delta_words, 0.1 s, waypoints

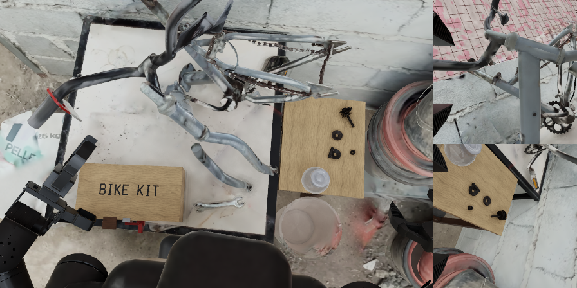R 466 880 69, -24 58 78, 95 -1 30, 94. L -287 802 188, 61 -15 78, -27 88 38, 74. Camera 1051, 0 98 22, 100 0 0

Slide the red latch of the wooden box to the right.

L right 10 up 4 near 3 tipaway 0
